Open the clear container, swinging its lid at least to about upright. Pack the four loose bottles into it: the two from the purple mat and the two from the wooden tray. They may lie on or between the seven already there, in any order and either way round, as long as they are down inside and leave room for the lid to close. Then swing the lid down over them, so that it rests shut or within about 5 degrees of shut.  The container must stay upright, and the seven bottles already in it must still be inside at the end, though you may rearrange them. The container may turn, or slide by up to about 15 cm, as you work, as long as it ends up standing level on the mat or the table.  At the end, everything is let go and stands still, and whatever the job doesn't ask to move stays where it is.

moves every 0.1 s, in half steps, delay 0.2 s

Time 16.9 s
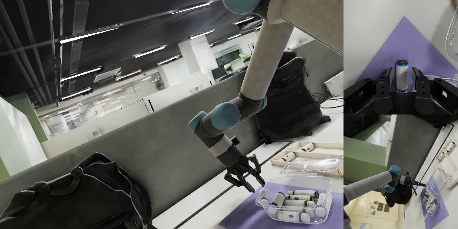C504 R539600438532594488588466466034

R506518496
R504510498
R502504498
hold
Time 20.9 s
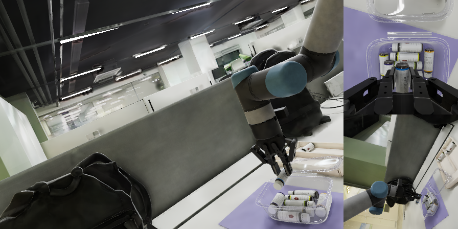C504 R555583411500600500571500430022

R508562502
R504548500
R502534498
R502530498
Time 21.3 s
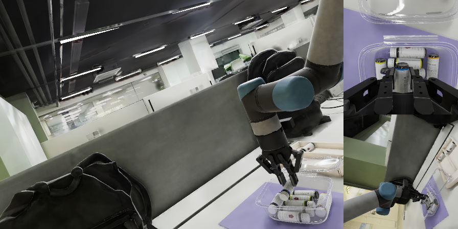C504 R556592412500600500571500430022

R502518498500498500514
R502512498500498500510
R502506498500500500510
R502504498
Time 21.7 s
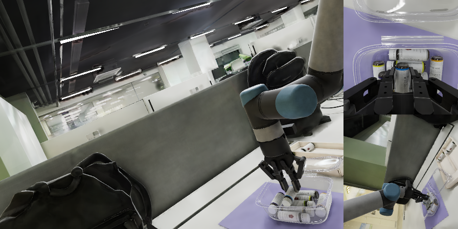C504 R556596412500600500571500430025

hold
hold
hold
hold
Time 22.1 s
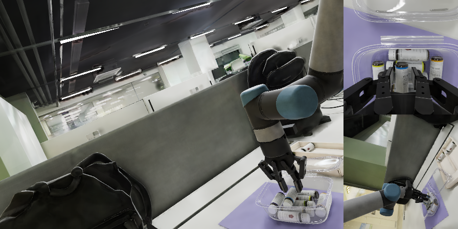C504 R556597412500600500571500430032

hold
R500490500
R500478500
R502446506
R503422514
R523428559502506500513
R541452600502512500513
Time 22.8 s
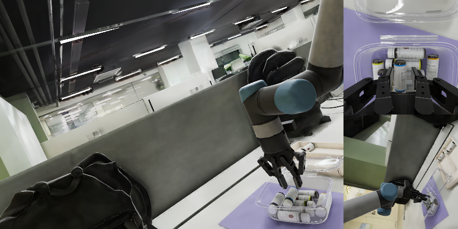C504 R557591411500600499571499430032

R556480632500516500511
R558490635500518500500
R560498637500518500500
R560496637502518500500
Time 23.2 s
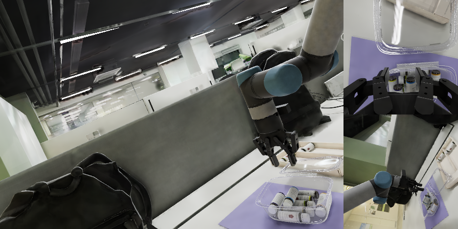C504 R564584429500600500566499425044

R560496637500516500500
R560498637500516500500
R560498635500516500500
R558498631502516500500
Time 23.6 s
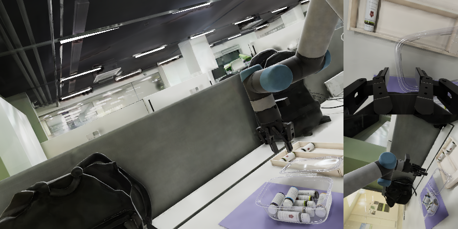C504 R575584454500600500557500418044

R549498614500514500500
R543500598500512500500
R529498565500510500500
R520498545502506500500
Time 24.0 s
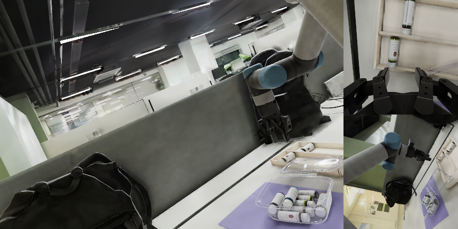C504 R585584476500600500549500413044

R507498520
R503498512
R500498504
R500498504
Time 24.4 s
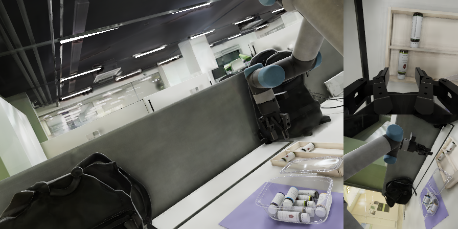C504 R589584483500600500546500411044

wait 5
R498510498500506500490
R496520494500510500490
R494546490500514500491
R493568488498514500500
R494582490498510500500
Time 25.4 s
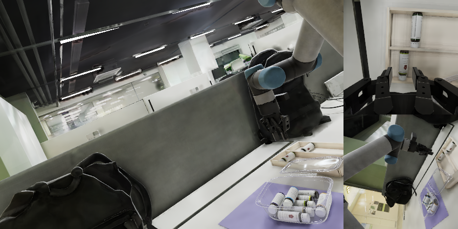C504 R589586483500600501542500409035

R496580494
R496562496
R496546494
R496532494
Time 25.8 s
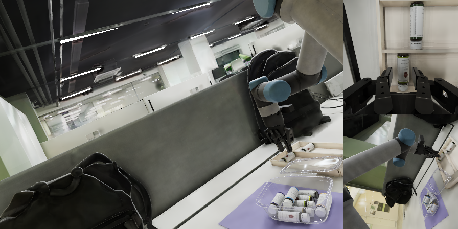C504 R588599483500600500537500407034

R496528494
R498520496
R498512494
R498504494500500500466
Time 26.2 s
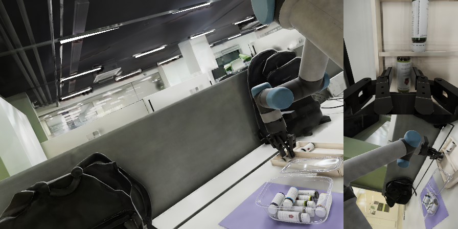C504 R588605483500600500537500407034

R496498494500500500466
R498496496500500500469
R498498496500500500479
R498498498500500500478
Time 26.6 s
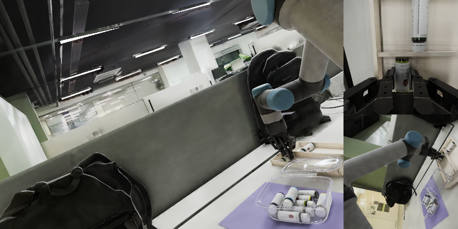C504 R588605482500600500537500407022

R498496498500500500478
R498496498
R498496498
hold
hold
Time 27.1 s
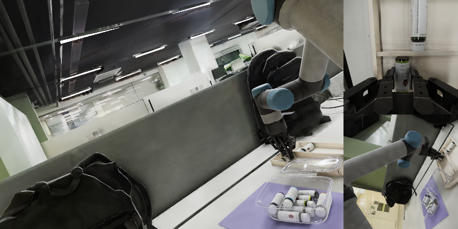C504 R588605482500600500537500407022

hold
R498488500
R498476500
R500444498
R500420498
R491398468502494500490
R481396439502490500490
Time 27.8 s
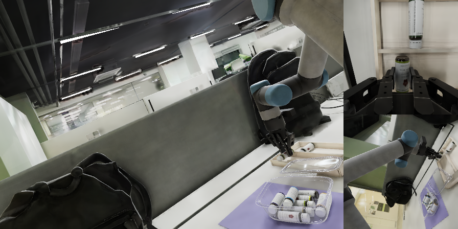C504 R588599481500600499537499407022

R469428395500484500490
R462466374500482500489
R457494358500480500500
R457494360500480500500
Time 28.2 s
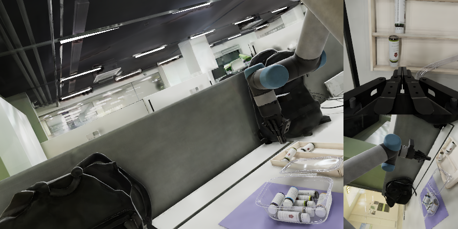C504 R584584468500600500543500410002

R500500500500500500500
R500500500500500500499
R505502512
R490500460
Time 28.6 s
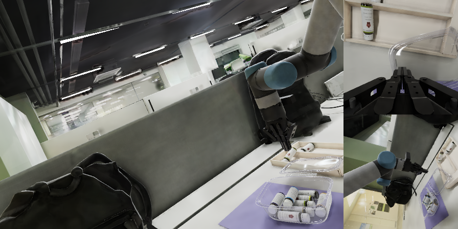C504 R579583453500600500549500413002

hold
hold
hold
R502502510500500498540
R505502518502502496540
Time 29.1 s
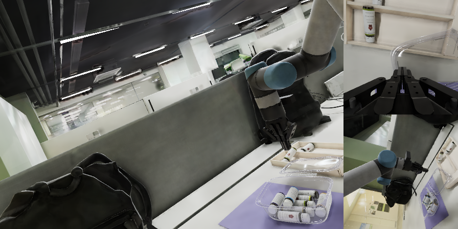C504 R579583451500600500550500413002

R510504542506504492540
R515504557507506488528
R520506583509508482516
R522506595511510477500
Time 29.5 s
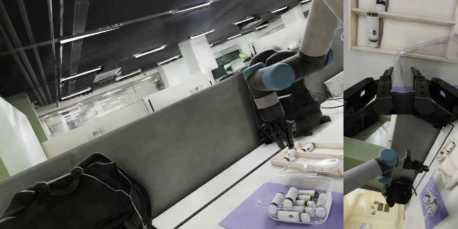C504 R580583456504600502548500412035

R520506591511510479500
R518504577509510484500
R510504552506506490500
R506504536504504492500
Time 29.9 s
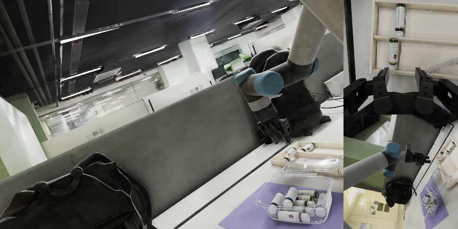C504 R584584472517598508543500410045

R501504516
R500502508
hold
hold
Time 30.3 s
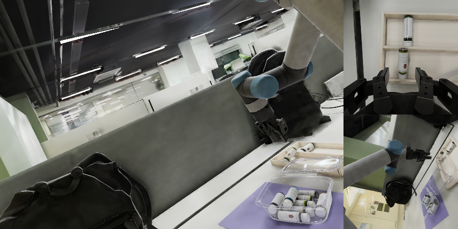C504 R585584478521597510541500409045

R500510502500500498492
R502520502500502498492
R508542502502504494493
R512558501504506492500
R514566503504504492500
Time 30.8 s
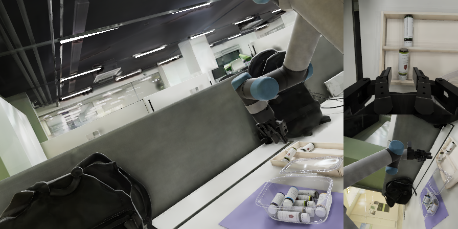C504 R586586478522597510540500408037

R514564503502502494500
R512550501
R510540500
R508528500
